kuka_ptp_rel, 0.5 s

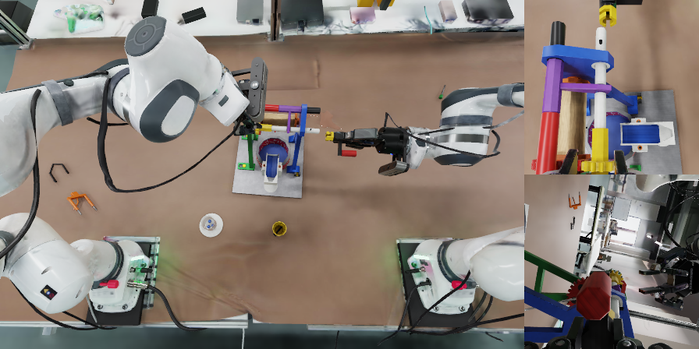R joints 21 -8 -4 -162 110 101 100, 329 -173 268, 10 99 -1, -21 3 98, 25. L joints -38 -13 -13 -132 -19 144 59, 344 55 343, 15 -42 -89, -98 9 -20, 30. Camera -10 28 930, 33 2 -94, 0 -100 -3

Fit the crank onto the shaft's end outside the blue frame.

R: PTP_REL {A1 0.14, A2 -0.11, A3 -0.23, A4 -0.09, A5 -0.08, A6 -0.02, A7 0.00}
R: GRIP(0.0)
L: GRIP(29.0)
